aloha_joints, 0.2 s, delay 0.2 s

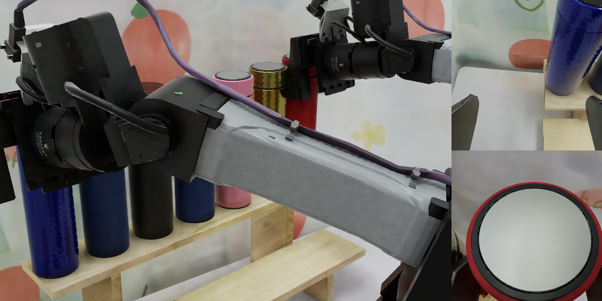R joints 8 79 78 -12 3 0, 442 -175 346, 97 8 -23, 9 -100 1, 73. L joints 36 58 75 -34 30 9, 291 346 371, 96 8 -26, 8 -100 1, 84. Camera -326 531 631, 76 -54 -36, -58 -81 0
[0.635, 1.020, 1.306, -0.592, 0.531, 0.157, 0.96, 0.143, 1.379, 1.368, -0.214, 0.058, 0.006, 0.84]

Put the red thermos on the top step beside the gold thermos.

[0.635, 1.020, 1.306, -0.592, 0.531, 0.157, 0.96, 0.144, 1.308, 1.349, -0.317, 0.051, 0.001, 0.83]
